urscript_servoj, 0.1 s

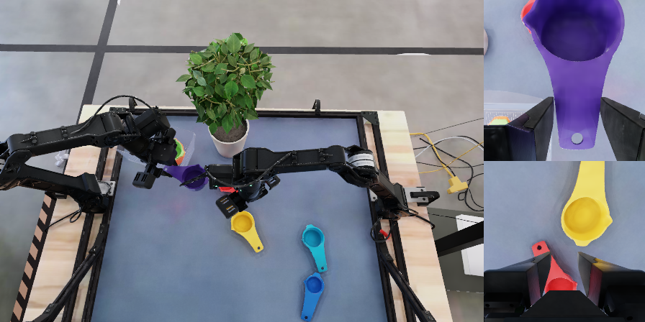R joints 0 128 115 -75 -3 52, -10 -18 111, -5 3 -100, -61 79 5, 29. L joints 27 68 50 -51 17 41, 74 210 149, -10 -46 -88, -96 28 -4, 34. Camera -314 1 1035, 43 0 -90, 2 -100 1
servoj([-0.0002, 2.2304, 2.0023, -1.3108, -0.0476, 0.9114]) # right
rq_move(161) # right
servoj([0.4690, 1.1871, 0.8703, -0.8853, 0.2957, 0.7155]) # left
rq_move(146) # left

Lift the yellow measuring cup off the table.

servoj([-0.0074, 2.3244, 2.0614, -1.4073, -0.1556, 0.9651]) # right
rq_move(160) # right
servoj([0.8203, 1.1529, 0.9347, -1.1010, 0.4489, 1.1000]) # left
rq_move(255) # left
